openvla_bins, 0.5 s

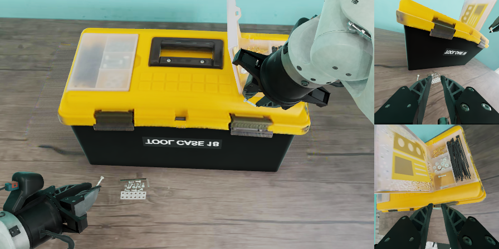R 105 -38 735, -30 25 92, 89 42 18, 21. L -167 114 796, 57 -30 77, 82 15 -55, 19. Camera 784, 0 -64 -77

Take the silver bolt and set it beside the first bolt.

94 149 117 99 109 168 32 141 124 100 120 154 104 63
